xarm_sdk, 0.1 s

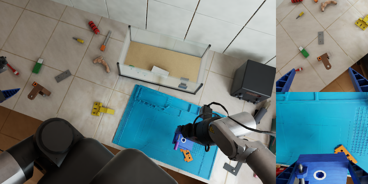R 307 -86 108, -15 20 -97, 31 -92 -24, 78. L 52 491 340, 48 1 -88, -32 -93 -19, 89. Camera 127 12 1055, 21 17 -96, 64 -77 0
right.set_servo_cartesian([307.3, -85.5, 107.8, -166.1, 4.3, 19.7])
right.set_gripper_position(648)
left.set_servo_cartesian([52.3, 491.3, 339.8, -167.9, -26.5, -24.2])
left.set_gripper_position(738)

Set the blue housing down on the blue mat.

right.set_gripper_position(308)
left.set_servo_cartesian([52.1, 491.4, 339.7, -167.9, -26.5, -24.2])
left.set_gripper_position(384)
